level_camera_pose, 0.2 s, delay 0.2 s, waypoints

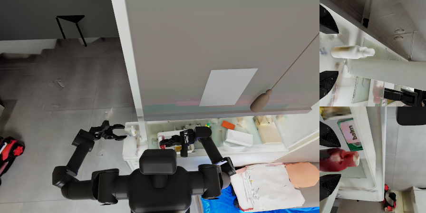R 25 1298 479, -75 66 1, -66 -75 -5, 51. L -265 1245 558, 80 53 26, 31 0 -95, 69. Camera 1331, 0 85 53, 100 0 0
R506825370425566501434425495051 L434811389580553526531500405069

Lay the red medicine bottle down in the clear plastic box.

R508824369425566500434425496049 L434811390580553527532500405070
